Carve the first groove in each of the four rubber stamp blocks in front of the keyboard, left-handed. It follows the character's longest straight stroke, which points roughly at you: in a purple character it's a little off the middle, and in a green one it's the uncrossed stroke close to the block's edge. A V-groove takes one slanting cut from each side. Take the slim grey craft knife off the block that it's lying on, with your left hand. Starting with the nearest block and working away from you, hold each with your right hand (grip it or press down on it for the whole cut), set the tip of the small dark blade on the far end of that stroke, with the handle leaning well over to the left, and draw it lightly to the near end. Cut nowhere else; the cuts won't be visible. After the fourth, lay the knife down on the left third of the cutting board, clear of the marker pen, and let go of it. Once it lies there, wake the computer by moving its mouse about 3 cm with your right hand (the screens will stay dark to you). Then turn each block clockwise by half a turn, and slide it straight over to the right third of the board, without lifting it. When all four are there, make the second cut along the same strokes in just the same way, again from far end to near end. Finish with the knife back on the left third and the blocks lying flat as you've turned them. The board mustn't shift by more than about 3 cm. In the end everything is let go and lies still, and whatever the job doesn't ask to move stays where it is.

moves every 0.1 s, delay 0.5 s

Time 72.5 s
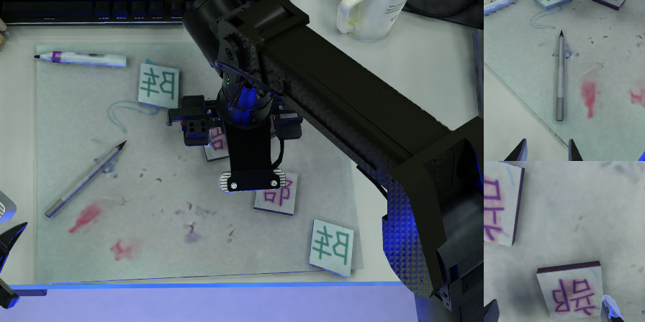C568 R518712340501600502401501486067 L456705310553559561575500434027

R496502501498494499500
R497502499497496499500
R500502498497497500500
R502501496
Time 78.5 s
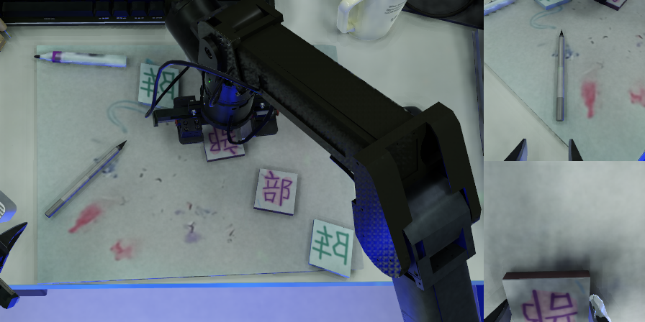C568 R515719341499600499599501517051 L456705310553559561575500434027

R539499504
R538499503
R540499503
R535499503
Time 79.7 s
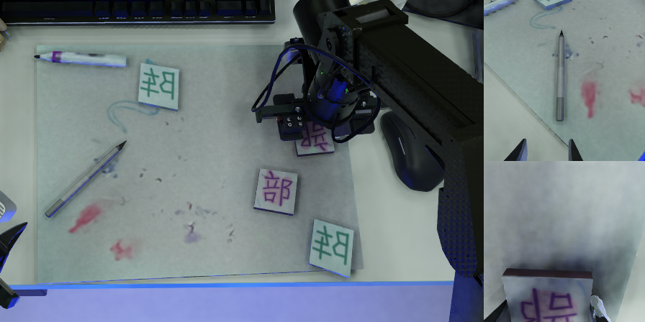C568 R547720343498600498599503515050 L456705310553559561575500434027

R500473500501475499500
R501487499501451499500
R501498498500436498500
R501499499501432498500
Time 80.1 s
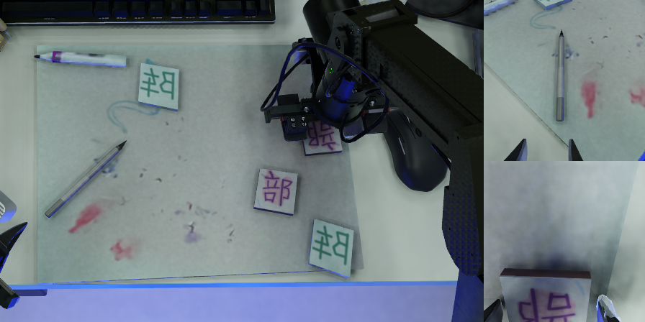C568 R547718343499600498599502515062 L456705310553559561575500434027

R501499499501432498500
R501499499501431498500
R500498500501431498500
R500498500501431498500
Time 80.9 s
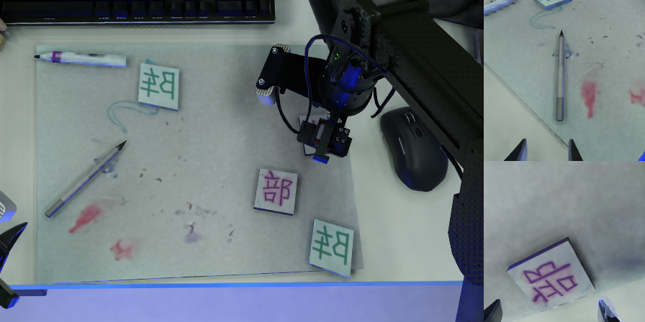C568 R548712345500600499514501599062 L456705310553559561575500434027

R486497504502481498500
R472497508504479497500
R476499506504485498500
R477501506503487497500
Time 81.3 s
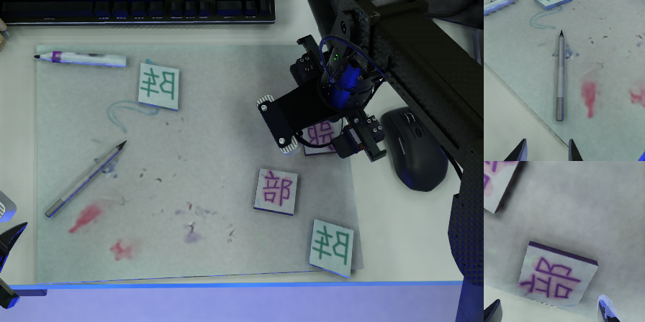C568 R548712345501600500442501581062 L456705310553559561575500434027

R474500510503487497500
R465500510503485497500
R464500508503485497505
R466500509504485496505
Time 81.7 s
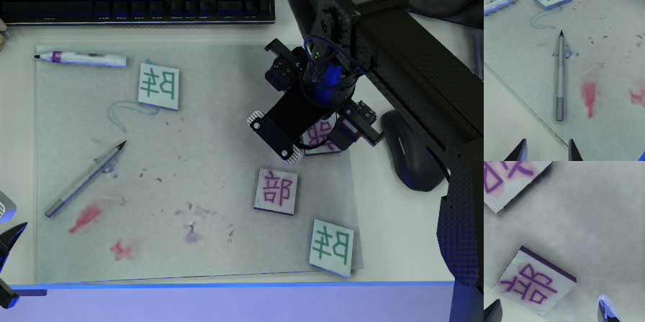C568 R540711347502600504425499566062 L456705310553559561575500434027

R467501509504485496500
R466501509503485496500
R466501509503485496500
R468501508503485496500
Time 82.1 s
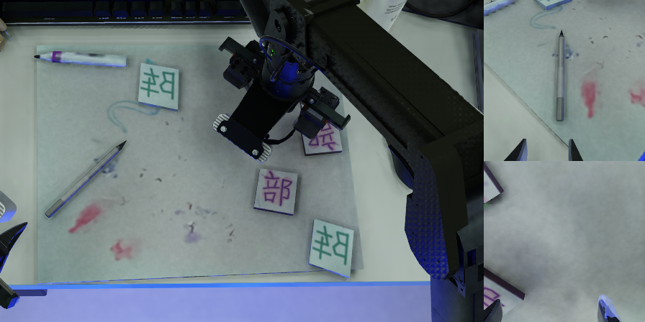C568 R528711351503600509416497554064 L456705310553559561575500434027

R469502508503485496500
R474501507503486496500
R479502506503488496500
R483501504503490496500
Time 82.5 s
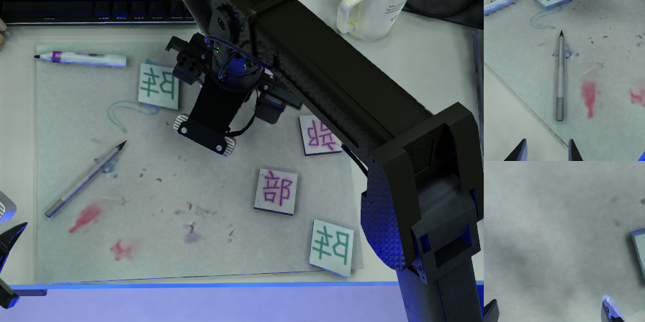C568 R514712356503599515407497538067 L456705310553559561575500434027

R490501503502493497500
R492500502501493497500
R493500503502493497500
R493500501502492497500
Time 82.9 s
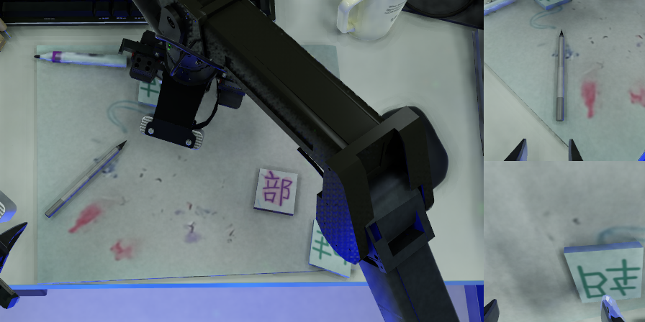C568 R502712359502598520402498522067 L456705310553559561575500434027

R493500501502493497500
R493500502502493497500
R494500502502493497500
R494501501501493497500
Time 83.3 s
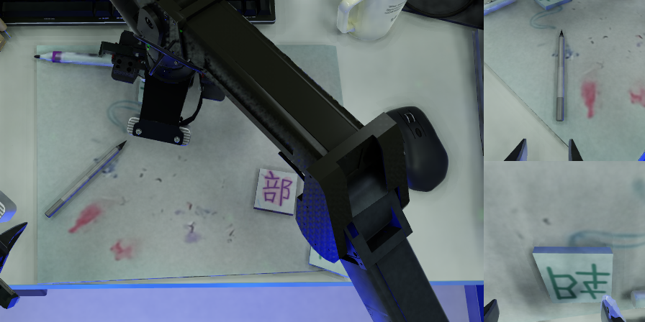C568 R498713360502597522401499514067 L456705310553559561575500434027

R496500501501495498500
R500500500501498498500
hold
hold
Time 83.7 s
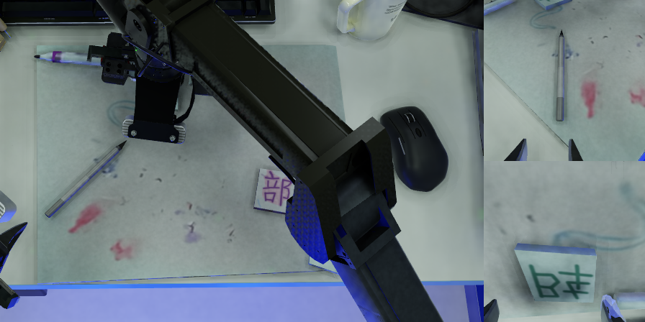C568 R495713361502597524400500506067 L456705310553559561575500434027

R501498500
R501498500
R500497500
R500496500
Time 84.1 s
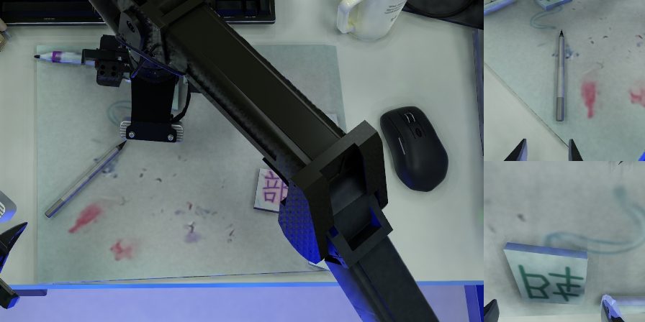C568 R494714361502597525400501503067 L456705310553559561575500434027

R500497500
R500497501
hold
hold
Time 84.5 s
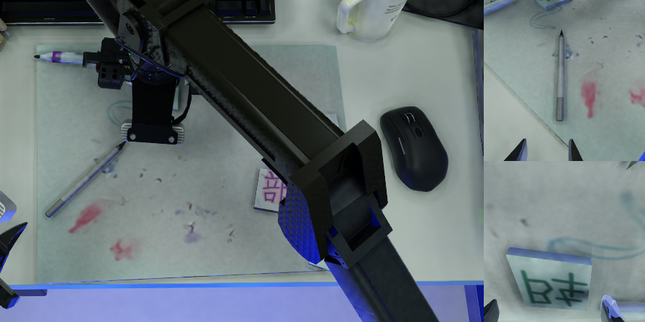C568 R494714361503597525400502502067 L456705310553559561575500434027

R501502499
R501502499
R500509500498500499500
R500515501
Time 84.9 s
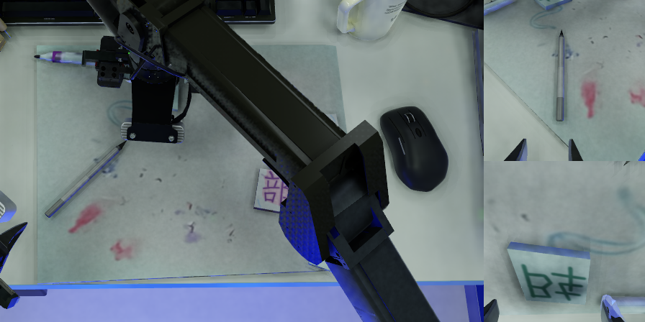C568 R493713361502597526400502502067 L456705310553559561575500434027

R500518501497500500500
R500518501497500500500
R508512499494500502491
R514506496491500502491
R516502495491500503494
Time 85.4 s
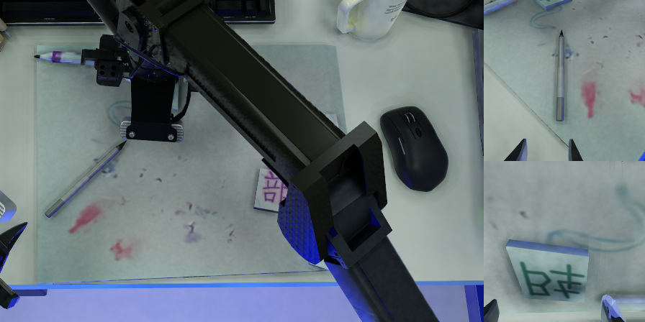C568 R493714361503597525400503502067 L456705310553559561575500434027

R515501495492500501500
R512501496493499501500
R509501495494499501500
R508503495493500501500
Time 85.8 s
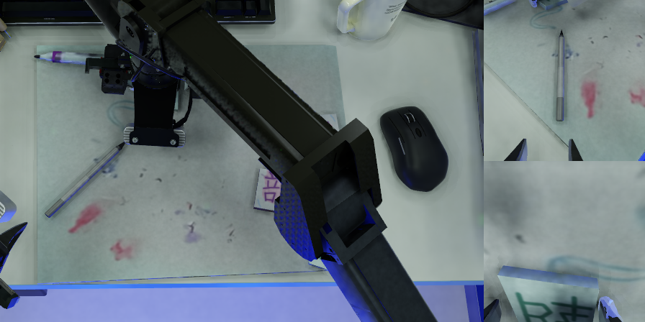C568 R495719361502598519400501502059 L456705310553559561575500434027

R509502496493500501500
R509502496493500501500
R509504495493500501500
R506504496495500500500
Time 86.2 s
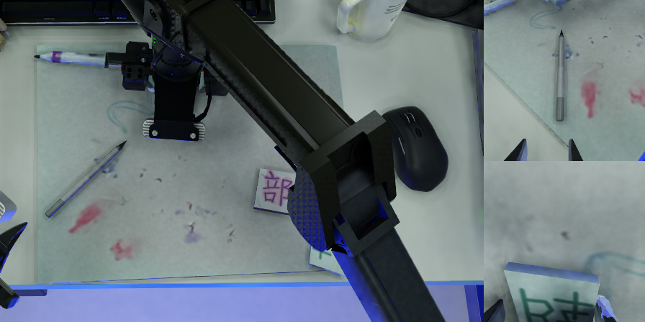C568 R500719360501599512400500501059 L456705310553559561575500434027

R503504497
R501503497
R501503497
R501503498499500500486
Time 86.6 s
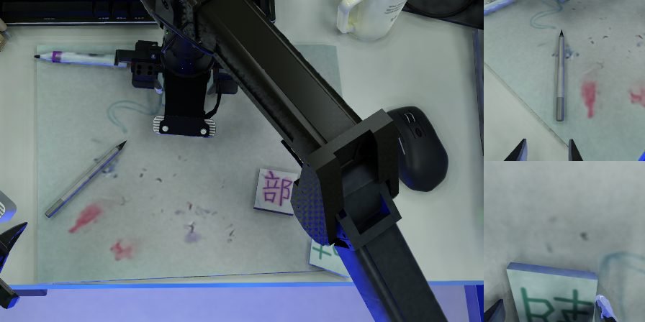C568 R503718360499600506400499501059 L456705310553559561575500434027

R501503498499500500486
R500500500500500500492
R499500500500500501494
R499500500500500501494
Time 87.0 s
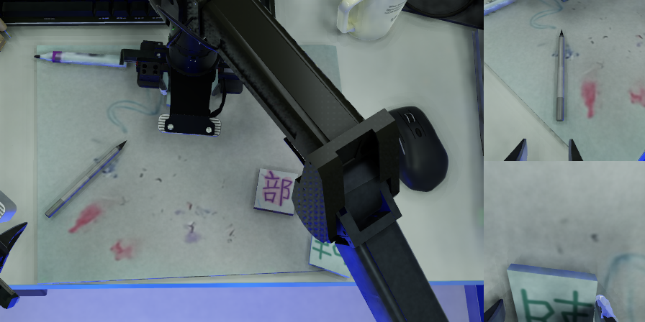C568 R504718360500600504400499501059 L456705310553559561575500434027

R499500500500500501494
R499500500499524501504
R499500500499548502500
R500500499498563502500
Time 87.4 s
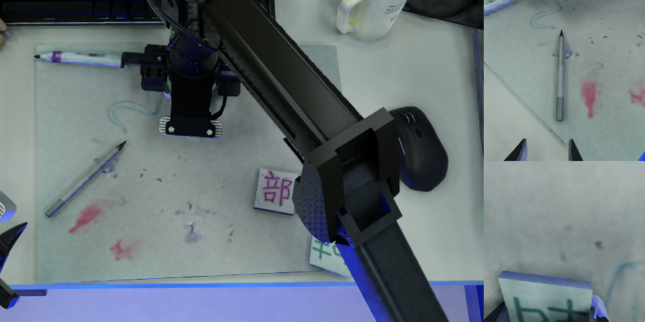C568 R504719359500600503400500501051 L456705310553559561575500434027

R500502499498567502500
R500501499498568502500
R500502499498569502500
R500502499498569502500
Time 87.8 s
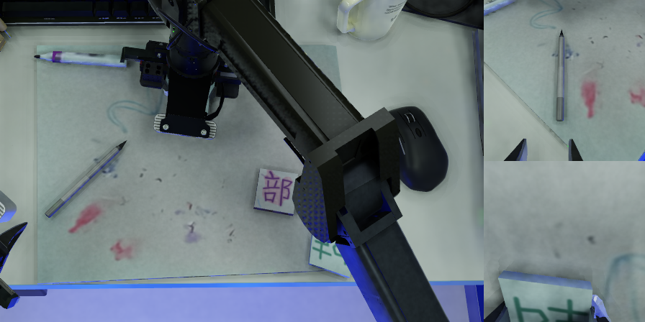C568 R504719359500600503403499525051 L456705310553559561575500434027

R499502499498569503500
R499502499498568502500
R499502500498568503500
R499501500498569503500
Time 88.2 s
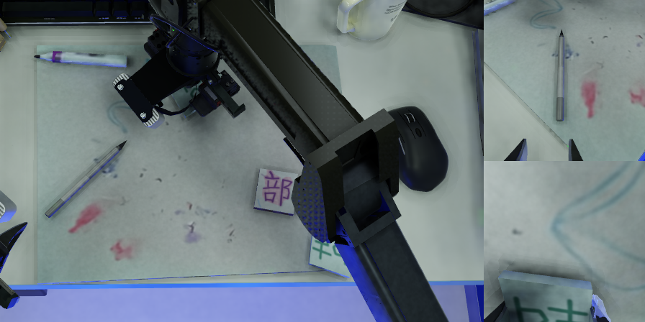C568 R505719359500600502452498588051 L456705310553559561575500434027

R499502500498569503500
R500500499498569502500
R500500500498569502500
R500501500499560502500
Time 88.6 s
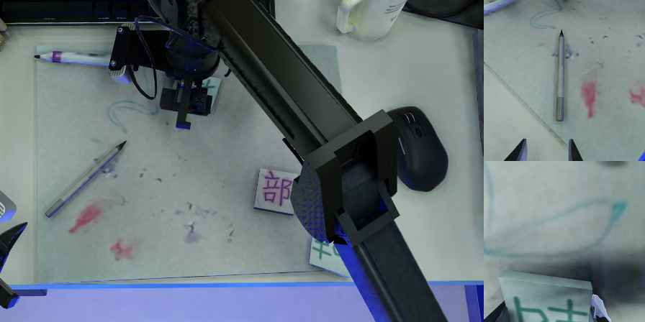C568 R505719358499600501533499595051 L456705310553559561575500434027

R500502500499551501500
R499500501500531501514
R500500501500514501500
R500501501500504500496
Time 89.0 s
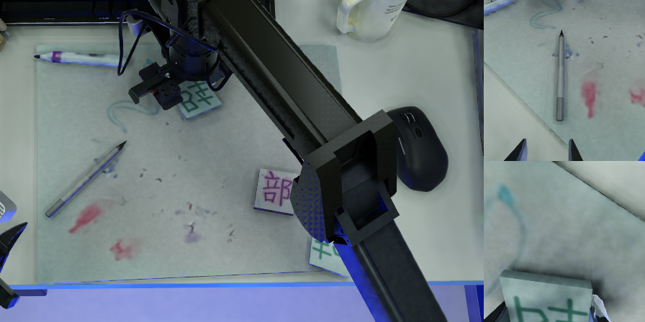C568 R504719357498600501592502539051 L456705310553559561575500434027

R500500502501502500490
R500500501500501500494
hold
hold
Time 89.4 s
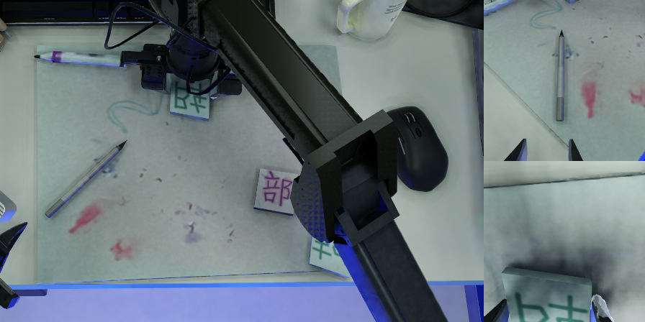C568 R504719357497600500600503497063 L456705310553559561575500434027

R501502500
hold
hold
hold
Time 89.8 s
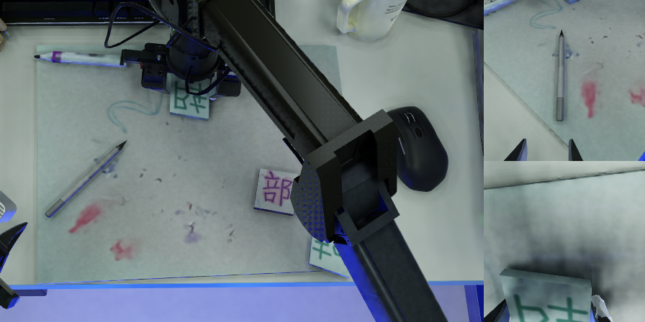C568 R504719357497600501600503497052 L456705310553559561575500434027

hold
R512501501
R524501502500500499500
R536499504
R541499506500500498500
R531499506
R531499505
R534499503
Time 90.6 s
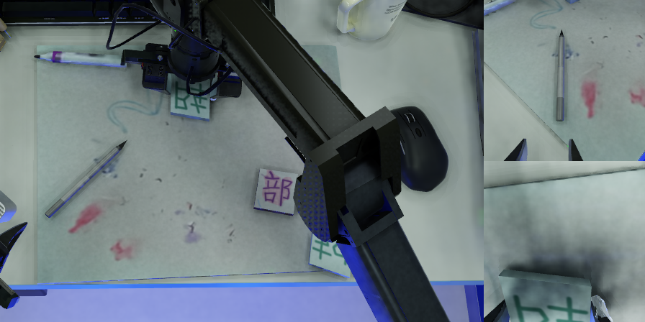C568 R506719356497600500600503496053 L456705310553559561575500434027

R526499503
R523499504
R521499502500498498500
R515498501
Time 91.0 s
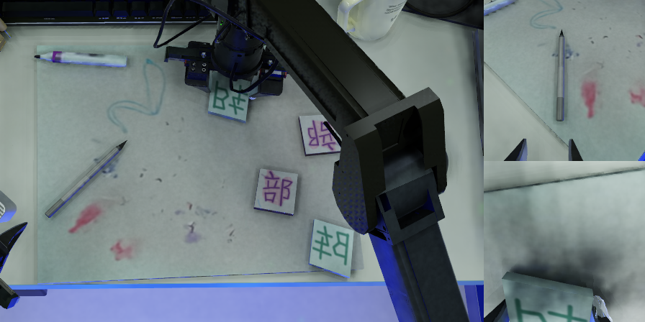C568 R519719358498600499600502495052 L456705310553559561575500434027

R510498501
R504497500501499499513
R502495500501499499513
R501481500501499499508
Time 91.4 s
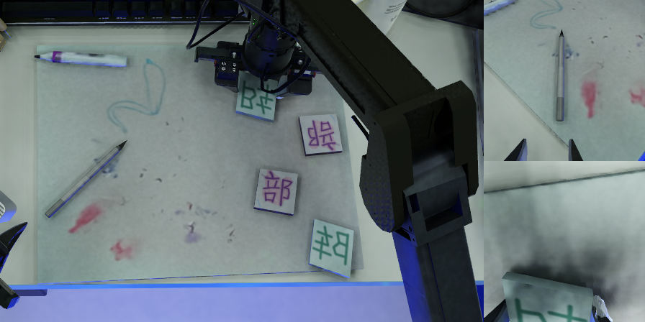C568 R527719358498600499600502495052 L456705310553559561575500434027

R501468500
R502470494505493503500
R504479485509487505500
R505486481512482508500
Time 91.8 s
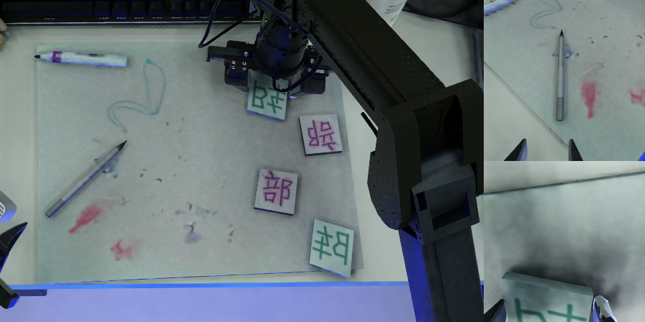C568 R530720359498600498600501495064 L456705310553559561575500434027

R506489481514481509500
R508490481515481509505
R508490481515481509505
R507491481515480510500
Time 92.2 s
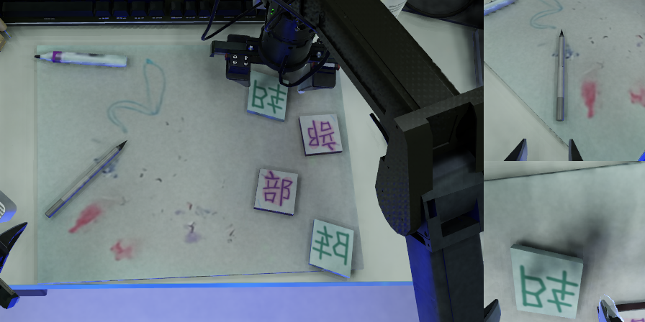C568 R532712355497600501600503501065 L456705310553559561575500434027

R508493480514480510500
R508493480514480509500
R508494479515480509500
R508494479515480509505
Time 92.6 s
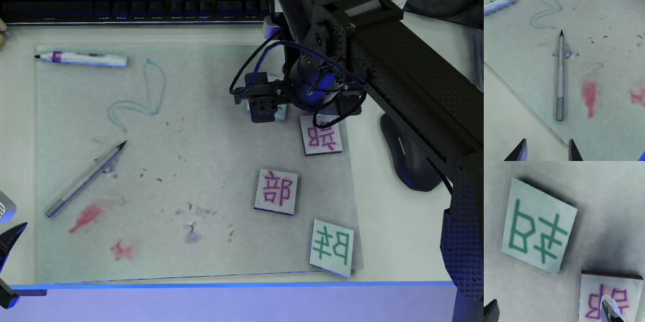C568 R537710345486598513597511523069 L456705310553559561575500434027

R508494479514480509505
R508494478514480509500 L506501506501500499500
R508495477514480509500 L512502512502500498500
R508496476515480509500 L517502519504500498500
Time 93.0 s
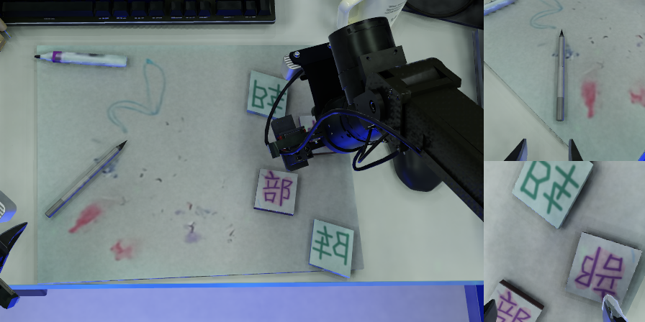C568 R542709335471593522587516546069 L456705310553559561575500434027

R507497476515479510500 L519501524504499498500
R507497475515479509500 L520500526505499497500
R505497477513480508500 L518500525505498497500
R502497484510485506500 L512499518504498498500
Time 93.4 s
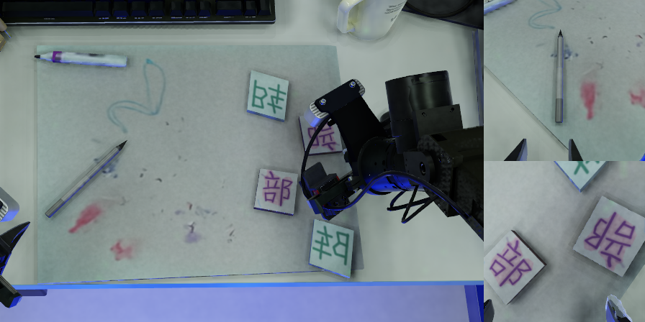C568 R547709325457586527574517565074 L458706311554559560575499433027

R500498486509487506500 L510499515504499498500
R500498486508488506500 L509501513503499498500
R500498486508489506500 L509502512503499498500
R499498489507490505500 L507500511503499498500
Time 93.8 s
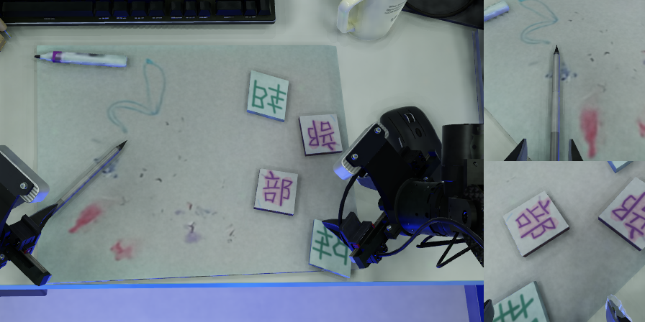C568 R552709316443577528557512581074 L465709319555556561574500433027

R498498492505493504500 L505499508
R497498493505492505500 L504500506
R496500492505491505500 L503503505
R496500491506490506500 L503504505502499499500
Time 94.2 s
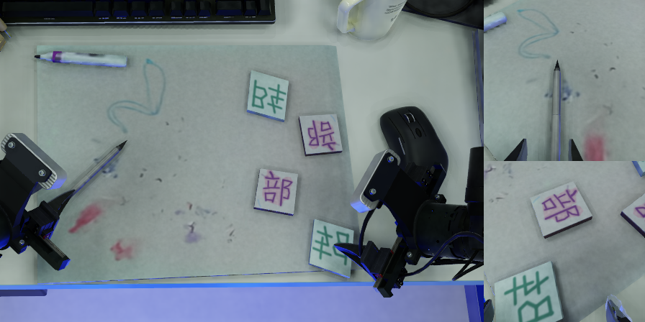C568 R554710311436572526546508589074 L468710323556554563575500433027

R496500492507490506500 L503504505
R496499494506492505500 L502501505
R496497496504495504500 L501500503
R496496498502498503500 L501499502
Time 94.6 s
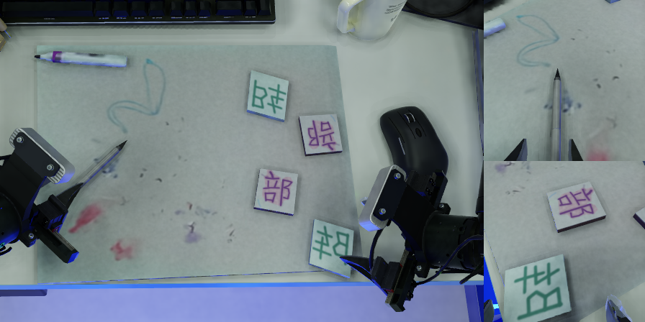C568 R554711309431568524538505592074 L469711325556553564575500433027

R496497499501499503500 L500498501
R496497499501499503500 L500498501
R497496500501499503500 L500498501
R498497500 L500498501
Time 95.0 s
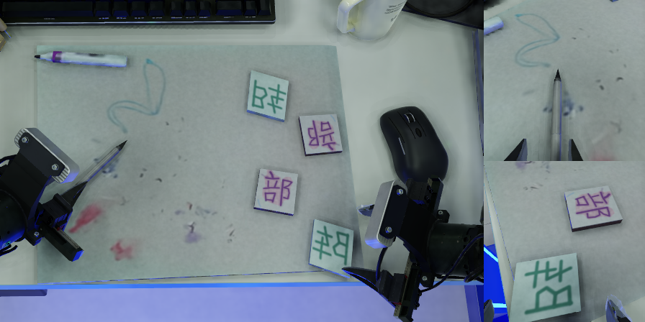C568 R554711307427565522530501595074 L470713326557552564575501434027

R498499499
hold
hold
hold
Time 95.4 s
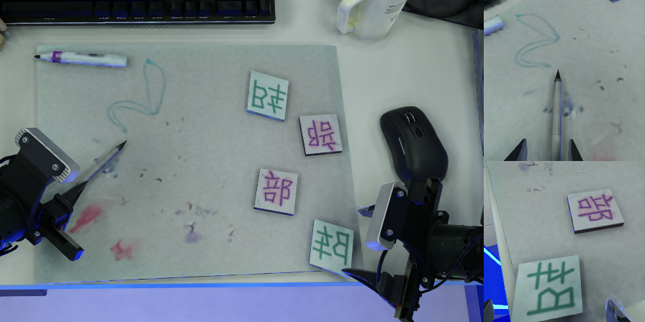C568 R554711306426563522529501596074 L470713326556551565575501434027

L501507498
L503514496
L502518496
L501515499501501499500
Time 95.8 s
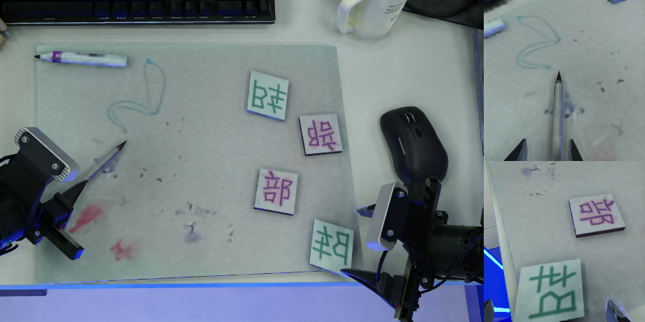C568 R553711306425563522529501596074 L470713326556551565575501434027

L500508500
L501502499
L500503498
L500503498
L500502498499500500473
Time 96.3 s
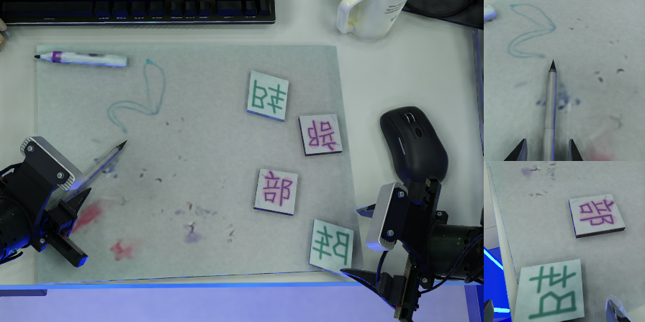C568 R553711306425563522529501596074 L471718325556551565575501434027

L499502498499500500473
L499503498499500501486
L499502499499500501493
L499502499499500501493
